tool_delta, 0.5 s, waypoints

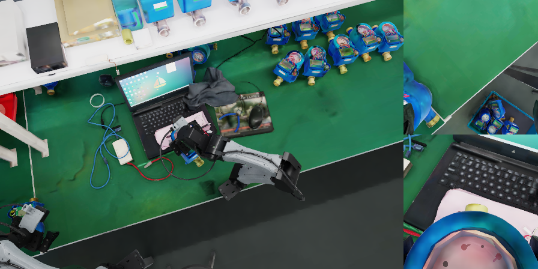R -90 1098 394, -53 68 51, 69 0 72, 94. L -547 1056 32, 15 94 31, 92 -2 -38, 98. Camera 1274, 0 94 34, 100 0 0

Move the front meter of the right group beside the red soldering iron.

R557332472545520469460 L500500500500500500501
